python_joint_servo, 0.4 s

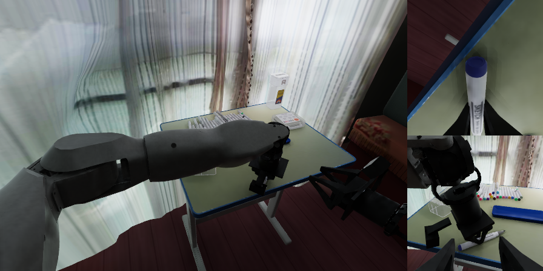R joints 16 -30 -12 135 -35 -32 20, 486 -220 157, 82 56 -9, 57 -82 0, 45. L joints 81 16 -94 -85 -38 -45 63, 610 -144 14, 23 -13 -96, 51 86 0, 13. Torso joints -520. Base. Camera 154 61 536, 80 0 -60, 0 -100 -1
right.servo_j([0.277, -0.529, -0.203, 2.351, -0.603, -0.563, 0.357])
right.gripper.move(0.045)
left.servo_j([1.419, 0.275, -1.635, -1.480, -0.671, -0.791, 1.099])
left.gripper.move(0.013)
torso.move(-0.520)
base.move(0.000, 0.000, 0.000)

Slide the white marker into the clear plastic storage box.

left.servo_j([1.429, 0.275, -1.637, -1.483, -0.636, -0.788, 1.104])
left.gripper.move(0.000)
